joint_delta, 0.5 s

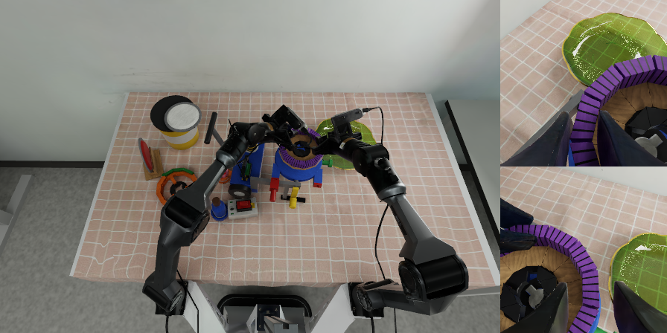R joints 16 87 -76 4 35 -9, 424 -172 253, 69 23 -69, 35 -94 4, 33. L joints -30 121 -117 -29 42 39, 472 -77 221, 45 -63 -63, -83 -56 -3, 19. Camera -42 36 947, 47 2 -88, 1 -100 -2

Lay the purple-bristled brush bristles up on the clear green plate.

R492512481524543489501 L500500500500498499481
